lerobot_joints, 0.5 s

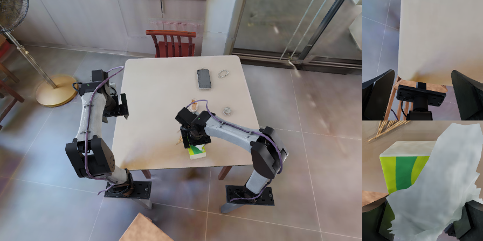R joints 53 98 73 -54 10 36, 204 -27 79, 25 5 -97, 26 -96 2, 69. L joints 13 85 81 -69 -1 -2, 277 345 176, 28 8 -96, 26 -97 0, 86. Camera -163 19 920, 51 3 -86, 5 -100 -1
{"right_j1.pos": 52.6, "right_j2.pos": 98.1, "right_j3.pos": 73.1, "right_j4.pos": -53.7, "right_j5.pos": 9.8, "right_j6.pos": 36.2, "right_grip.pos": 80, "left_j1.pos": 13.3, "left_j2.pos": 85.3, "left_j3.pos": 81.3, "left_j4.pos": -69.0, "left_j5.pos": -0.6, "left_j6.pos": -1.8, "left_grip.pos": 99}

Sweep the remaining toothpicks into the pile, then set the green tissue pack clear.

{"right_j1.pos": 60.1, "right_j2.pos": 102.5, "right_j3.pos": 80.4, "right_j4.pos": -52.1, "right_j5.pos": 5.1, "right_j6.pos": 18.1, "right_grip.pos": 32, "left_j1.pos": 13.3, "left_j2.pos": 85.3, "left_j3.pos": 81.3, "left_j4.pos": -69.0, "left_j5.pos": -0.6, "left_j6.pos": -1.8, "left_grip.pos": 100}
